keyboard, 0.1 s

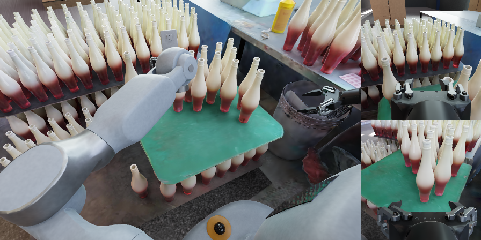R 451 498 546, -69 58 44, 54 0 84, 102. L -64 396 677, -17 44 88, 98 0 19, 59. Camera 705, 0 74 68, 100 0 0

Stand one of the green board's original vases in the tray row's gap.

L> d9 s4 e1
